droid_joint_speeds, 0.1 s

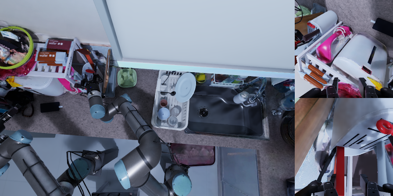R joints 134 -50 84 -193 -104 5, 573 357 479, 81 47 -35, -50 86 -1, 47. L joints 143 -113 117 -131 -129 4, 284 628 633, 78 1 -62, -37 81 -46, 41. Camera 231 -67 1472, 23 3 -97, 14 -99 0

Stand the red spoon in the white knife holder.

[0.01, -0.02, 0.03, -0.01, -0.01, 0.00, 0.46, 0.00, 0.00, 0.00, 0.00, 0.00, 0.00, 0.54]
